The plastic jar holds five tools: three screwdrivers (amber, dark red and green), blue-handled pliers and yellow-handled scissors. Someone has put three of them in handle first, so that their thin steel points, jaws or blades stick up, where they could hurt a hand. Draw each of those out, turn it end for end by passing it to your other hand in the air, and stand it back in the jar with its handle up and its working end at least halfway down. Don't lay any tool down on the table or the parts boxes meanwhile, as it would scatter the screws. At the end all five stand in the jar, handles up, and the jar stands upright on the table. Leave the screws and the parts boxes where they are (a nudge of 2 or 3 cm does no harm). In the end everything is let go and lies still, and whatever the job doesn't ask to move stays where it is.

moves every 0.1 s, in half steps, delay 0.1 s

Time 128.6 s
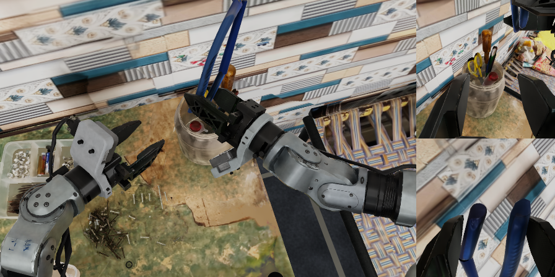C568 R494627320423510563453425454053e572618273 L478643305565525572575493434046e443643231

R501420516428500561490 L492550498515500505500e511546481
R499420515428498561490 L491526500511498505500
R500424513428498561490 L490502502506498505500
R498428513427496560490e484510510 L496500500
R498430513427496558490e479510512 L496500498
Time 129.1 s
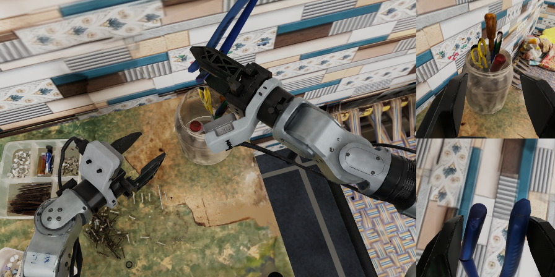C568 R495614324421510560487401499053e571617273 L478650305565521573575498434049e444650228

R500432513427496558490 L496500500
R504436515427498558490 L496500500
R503440512426498557490 L494500499
R501446512427496556490 L496500500
R503450512425496555490 L496500498
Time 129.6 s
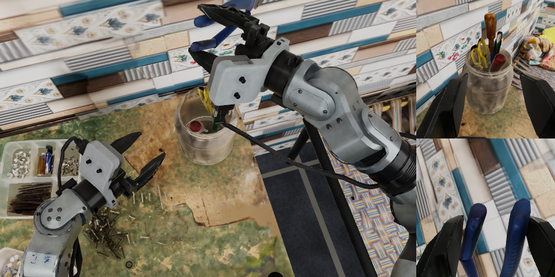C568 R495601328417509555529422556052e565617275 L478650305565521573575499434049e444650227

R501460512426496553490
R501462512424498552490
R501470512426498548490
R499476511428496548490
R500484509444496537490
